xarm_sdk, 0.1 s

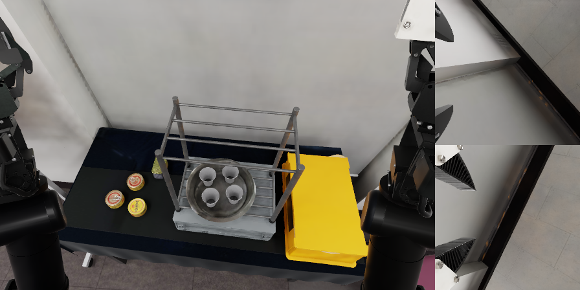R 467 -247 1028, 37 2 93, -35 -92 16, 83. L 423 385 922, 48 20 85, 64 -74 -19, 83. Camera 152 3 1051, 57 7 -82, 12 -99 0
right.set_servo_cartesian([467.3, -246.6, 1027.9, 9.7, -19.5, 155.8])
right.set_gripper_position(849)
left.set_servo_cartesian([422.8, 385.4, 921.9, -12.4, -29.1, -133.0])
left.set_gripper_position(850)

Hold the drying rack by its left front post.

left.set_servo_cartesian([432.8, 383.6, 911.3, -14.2, -30.5, -133.1])
